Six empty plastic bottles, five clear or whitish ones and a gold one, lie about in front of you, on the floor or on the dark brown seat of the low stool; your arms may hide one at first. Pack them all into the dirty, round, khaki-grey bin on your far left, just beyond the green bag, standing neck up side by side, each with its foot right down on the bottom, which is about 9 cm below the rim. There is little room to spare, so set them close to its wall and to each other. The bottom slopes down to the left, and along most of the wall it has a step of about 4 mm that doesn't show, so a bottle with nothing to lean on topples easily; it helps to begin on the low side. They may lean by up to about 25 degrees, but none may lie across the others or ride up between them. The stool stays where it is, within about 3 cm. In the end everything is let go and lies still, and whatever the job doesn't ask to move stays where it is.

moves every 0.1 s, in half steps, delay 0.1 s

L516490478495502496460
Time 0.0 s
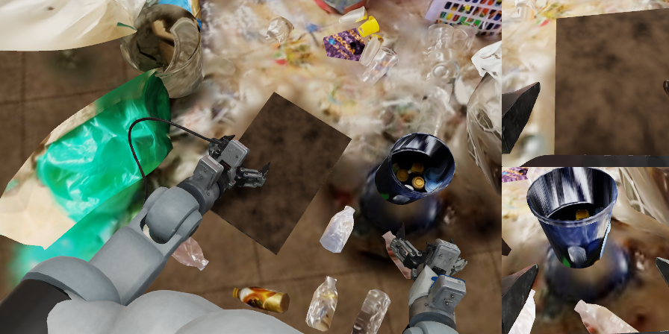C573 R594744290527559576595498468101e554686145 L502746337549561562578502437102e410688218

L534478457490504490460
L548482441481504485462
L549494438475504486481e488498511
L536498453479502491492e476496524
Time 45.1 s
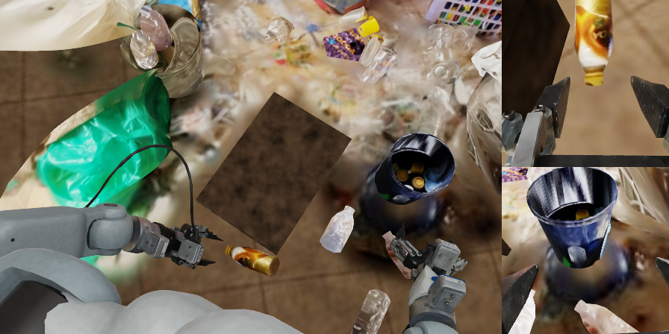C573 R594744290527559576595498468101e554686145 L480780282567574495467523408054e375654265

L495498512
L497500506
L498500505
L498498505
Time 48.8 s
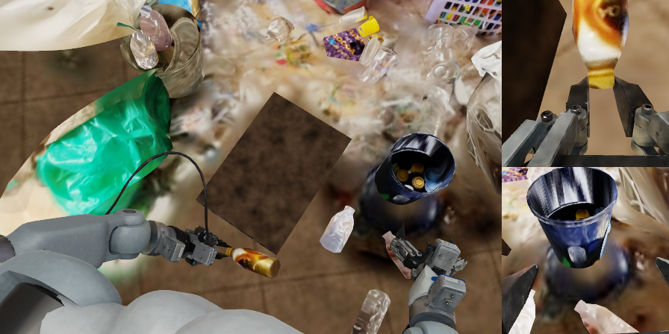C573 R594744290527559576595498468101e555686145 L485789282567574495466525409021e381665263

L508440507499508498490
Re519494497 L503432501496514502490
Re520494496 L504418512496516502490
L509416513496518505490
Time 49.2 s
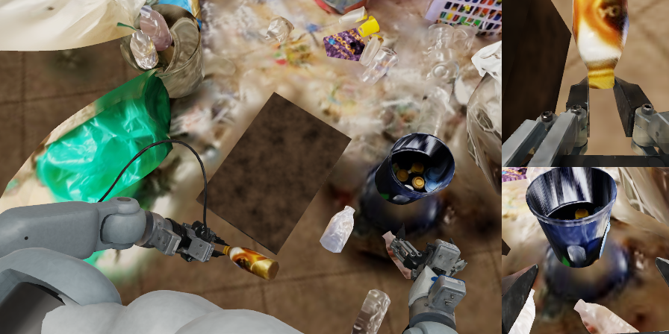C573 R594744289527560576595498468101e556686144 L485777282565575488458522412021e377657268

L510418515498520508490
L512416518498520508490
L509446513497512504490
Re523492497 L506448520501512506490
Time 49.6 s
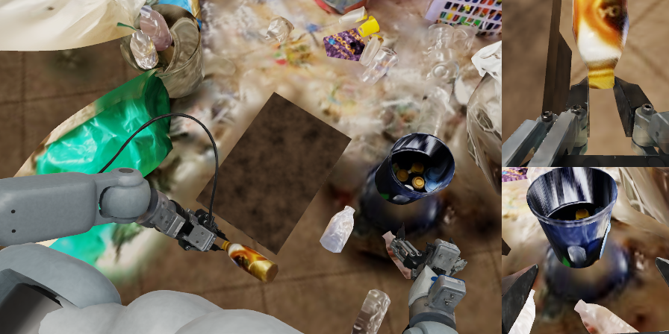C573 R594744290527559576595498468101e557685144 L486764284559578478447516417021e375648275

Re526492498 L499438519502516512490
L506418533505518513490
L508446523504510507490
L506452528506510508490
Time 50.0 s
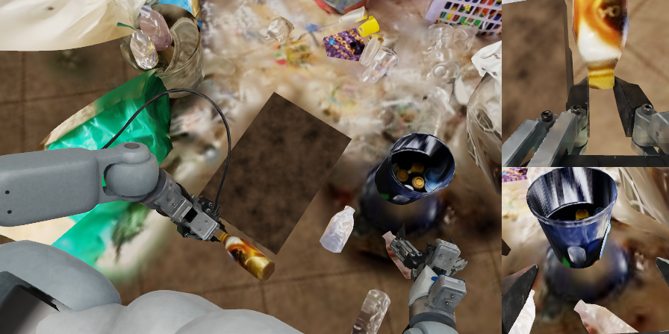C573 R594744290527559576595498468101e559684144 L485753288549583474438512422021e376644280

L493446533508512514490
Re523492497 L499430550510514515490
Re526492498 L495434555513512516490
L496440561516510517490
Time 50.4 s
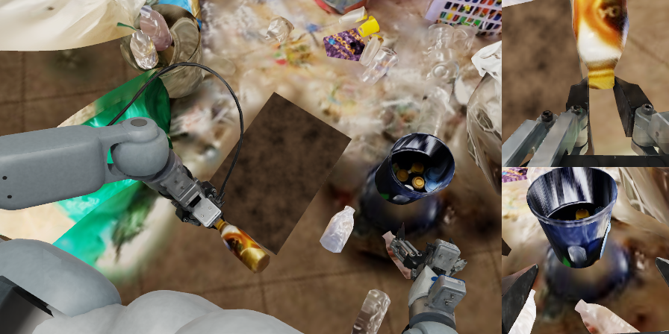C573 R594744290527559576595498468101e561684144 L483743294536590474431507428021e377642284

L491444559516510517490
L495448559516508514490
L492454561517506516490
Re522492499 L492460558515504515490
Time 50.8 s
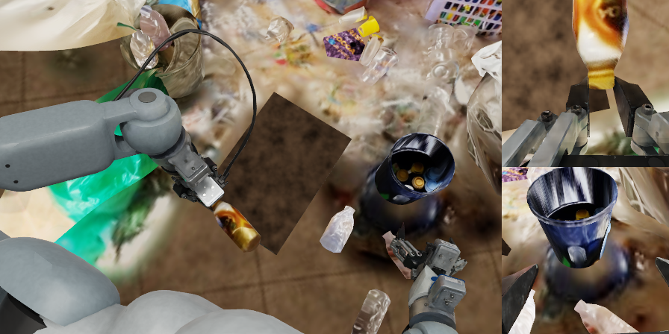C573 R594744290527559576595498468101e562683144 L479734306522596483426504433021e380643288

Re524492499 L493464551514504513490
L489470551516502512490
L489472551515502510490e512486527
L489474551513502511490e513482529
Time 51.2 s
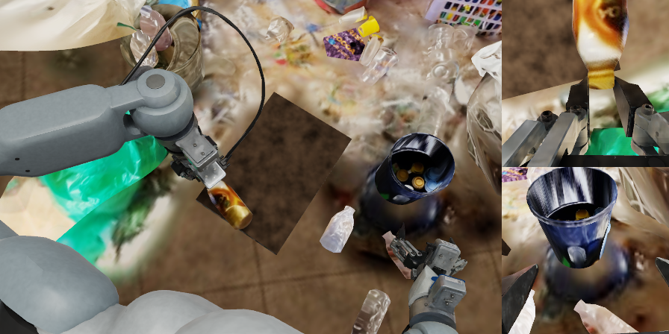C573 R594744290527559576595498468101e565683143 L477728316513599492425504434021e383645292

L482476555515502515490
Re522492499 L483478557516502512490
Re524492499 L485480553515502510490
L482480555516502512490e510478524
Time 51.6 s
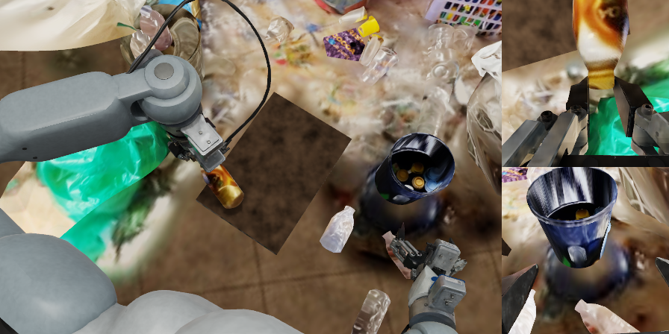C573 R594744290527559576595498468101e566682143 L472724327503600502424504436021e385643297

L485480553515502510490e511474526
L481480558516502512490
L478482557516500512490
L482484555515502510490
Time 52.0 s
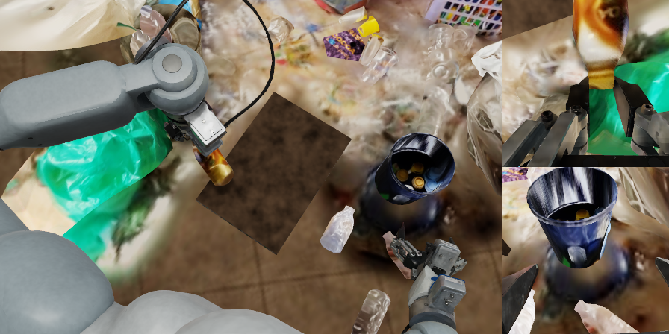C573 R594744290527559576595498468101e568682143 L469721337495599513423504437021e387639301

Re521492500 L479484554515502510490
R490498503501500502487e521492500 L478484557515502510490
R480498504501498502487 L477486555515502510490
R465496507503496505490 L477486555515502510490
